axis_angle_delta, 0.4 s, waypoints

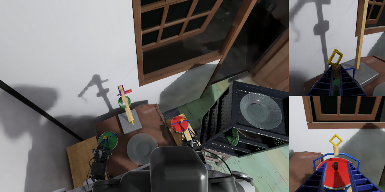R 377 -227 155, 97 23 1, 23 -97 1, 44. L 328 316 218, 99 -16 -1, -16 -99 -1, 14. Camera 48 59 1342, 46 -1 -89, -4 -100 -1

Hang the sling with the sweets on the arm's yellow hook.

right rotation: -0.24 -0.59 0.77 0.1; gripper: 4.4
left position: -1.5 -12.3 9.8; rotation: -0.05 -0.02 -1.00 13.8; gripper: 0.0
